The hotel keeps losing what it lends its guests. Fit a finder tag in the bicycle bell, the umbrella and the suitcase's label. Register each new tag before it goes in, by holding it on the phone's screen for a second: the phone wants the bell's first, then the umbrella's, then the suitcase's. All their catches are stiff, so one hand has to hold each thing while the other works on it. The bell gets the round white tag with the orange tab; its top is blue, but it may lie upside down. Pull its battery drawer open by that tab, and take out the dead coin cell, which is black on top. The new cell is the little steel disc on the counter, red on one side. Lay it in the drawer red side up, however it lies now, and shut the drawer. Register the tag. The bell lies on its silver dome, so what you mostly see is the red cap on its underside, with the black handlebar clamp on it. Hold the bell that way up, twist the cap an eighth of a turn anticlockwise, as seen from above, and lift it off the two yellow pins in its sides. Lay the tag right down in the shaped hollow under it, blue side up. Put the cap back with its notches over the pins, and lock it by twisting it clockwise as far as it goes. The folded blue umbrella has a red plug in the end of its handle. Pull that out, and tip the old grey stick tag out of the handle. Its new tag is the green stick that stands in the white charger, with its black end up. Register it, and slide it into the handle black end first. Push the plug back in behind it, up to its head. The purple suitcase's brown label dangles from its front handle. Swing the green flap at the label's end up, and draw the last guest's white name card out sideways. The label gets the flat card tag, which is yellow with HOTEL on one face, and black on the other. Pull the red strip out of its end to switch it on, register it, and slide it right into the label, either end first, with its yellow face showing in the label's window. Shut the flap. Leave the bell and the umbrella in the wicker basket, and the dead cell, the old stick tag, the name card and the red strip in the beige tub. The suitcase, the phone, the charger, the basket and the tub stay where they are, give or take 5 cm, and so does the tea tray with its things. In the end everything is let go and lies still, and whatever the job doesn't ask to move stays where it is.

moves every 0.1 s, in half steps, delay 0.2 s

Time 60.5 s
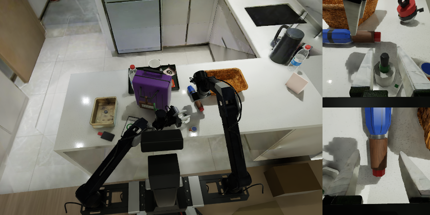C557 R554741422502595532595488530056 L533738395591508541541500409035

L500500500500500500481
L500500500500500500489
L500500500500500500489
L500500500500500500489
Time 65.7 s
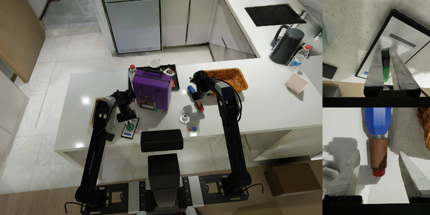C557 R554741422502595532595488530056 L444752387501600497596500528012

L500504497
L501504499
L501504499
hold
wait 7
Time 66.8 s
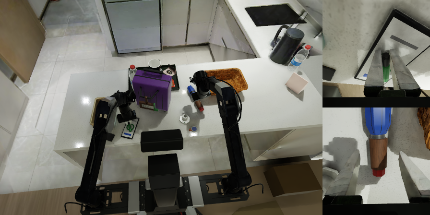C557 R554741422502595532595488530056 L444753387501600496596500528012

hold
L500502500500498500523
L500502500500498500523
L500502500500500500517
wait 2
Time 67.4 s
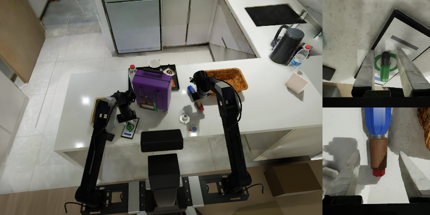C557 R554741422502595532595488530056 L444753387501600496596500529032

hold
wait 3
R504526502 L501476501
R507554505 L501452501
R508562500 L501446504
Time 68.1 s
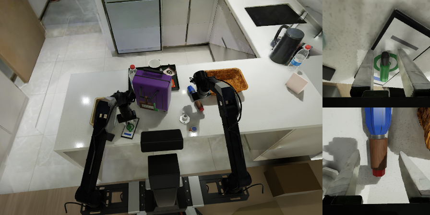C557 R554741422502595532595488530056 L444753387501600496596500529034

R510556499496498498500 L504450507
R508534503 L503460506
R507518505 L503466506
R504508502 L501474504
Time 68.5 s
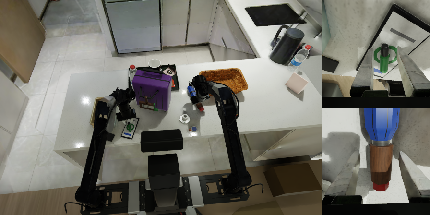C557 R554751423502595532594487531056 L444748387501600494596501529034

R504504499 L501480504
R504502499 L501482501
R504500499 L501482501
R506500500 L501482501
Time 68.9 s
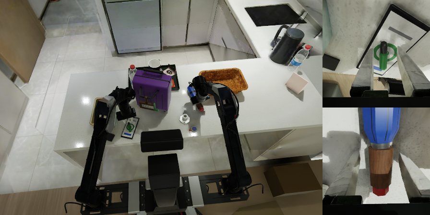C557 R554752423502595532594487531056 L444747387501600494596501529034

R506500500 L500482503
R503502500 L500486503
L500492503
hold
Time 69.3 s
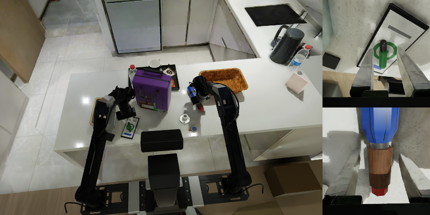C557 R555752424502595532594487531056 L445745387501600495596501529034

hold
hold
R500500500500500500460
R500500500500500500460
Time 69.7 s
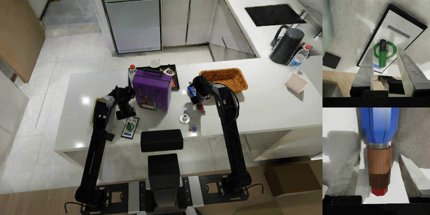C557 R555752424502595532594487531056 L445745387501600496596500529034

R500500500500500500460
R500500500500500500466
R500500500500500500466
R500500500500500500466
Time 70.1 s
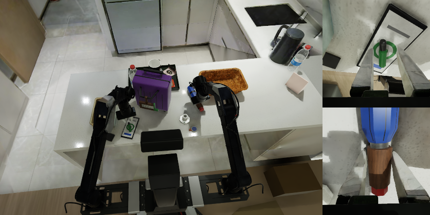C557 R555752424502595532594487531035 L445745387501600496596500529034

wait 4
R497468500 L511482476509508495516
R497436500501502501490 L522464456515516489516
R483426478500518508490 L546434426522528483508
R466422463502532514490 L566422415531534477500
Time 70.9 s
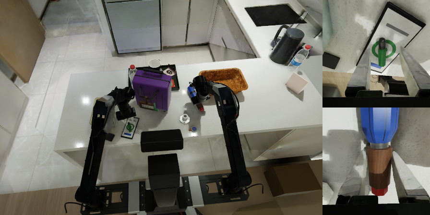C557 R555751422503596529594488531035 L446743385503600499596497526045

R444432424496548522490 L593424421535538473500
R429444395490562528490 L612434439537542472500
R410460395486572529490 L627456471535542473500
R393468411484578533490 L635474491532540473500
